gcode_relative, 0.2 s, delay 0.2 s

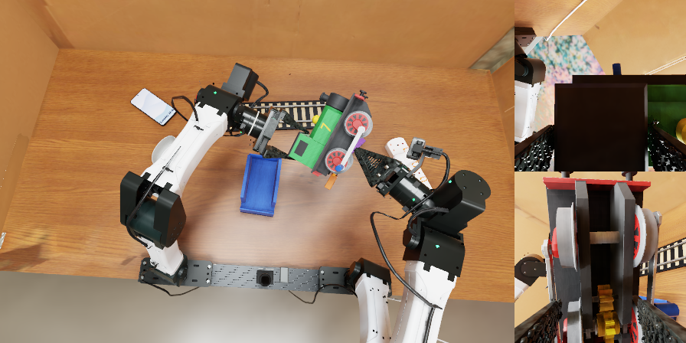R 258 -186 339, 72 67 -17, 28 -51 -81, 52. L 300 -51 286, -30 -92 -24, 76 -38 52, 62. Camera 28 31 901, 31 1 -95, 5 -100 1

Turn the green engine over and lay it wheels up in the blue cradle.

T1 G91 G1 X0.3 Y-0.2 Z-0.6 A0.0 B0.0 C0.0 S52.0
T2 G91 G1 X0.7 Y0.2 Z0.0 A0.0 B0.0 C0.0 S44.4
